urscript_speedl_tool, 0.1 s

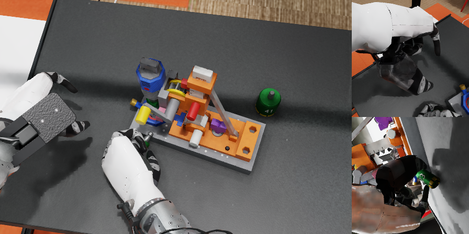R -68 743 267, 21 67 71, -90 -14 40, 37, tips 11 78 184, 0 131 183, -11 82 116, -28 85 117, -46 87 119. L -156 638 300, 55 81 23, 39 -1 -92, 58, tips 6 -67 187, -4 -142 183, -16 -84 118, -33 -83 117, -51 -87 118. Camera 765, 0 91 41, 100 0 0

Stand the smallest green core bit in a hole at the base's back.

speedl(in_tool([0.002, -0.002, 0.006, 0.00, 0.00, 0.00]), a=5) # right
rq_move(255) # right
set_thumb([-0.001, 0.040, -0.010]) # right
set_index([0.000, -0.039, -0.010]) # right
set_middle([0.000, 0.000, 0.000]) # right
set_ring([0.000, 0.000, 0.000]) # right
set_little([0.000, 0.000, 0.000]) # right
speedl(in_tool([0.000, 0.000, 0.000, 0.00, 0.00, 0.00]), a=5) # left
rq_move(92) # left
set_thumb([0.000, 0.000, 0.000]) # left
set_index([0.000, 0.000, 0.000]) # left
set_middle([0.000, 0.000, 0.000]) # left
set_ring([0.000, 0.000, 0.000]) # left
set_little([0.000, 0.000, 0.000]) # left
